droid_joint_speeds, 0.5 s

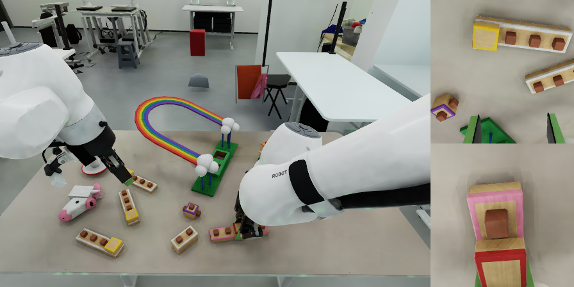R joints 28 -10 22 -157 38 155 100, 274 -76 18, -4 26 -97, -99 -16 0, 32. L joints -21 -37 -5 -160 -11 137 -147, 352 223 151, 17 -19 -97, 75 66 0, 53. Camera -69 1 584, 79 -2 -61, -1 -100 2

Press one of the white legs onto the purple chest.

[0.12, -0.04, 0.08, 0.32, -0.21, -0.44, -0.15, 0.99, 0.05, 0.02, -0.08, 0.01, -0.07, 0.01, 0.04, 0.36]
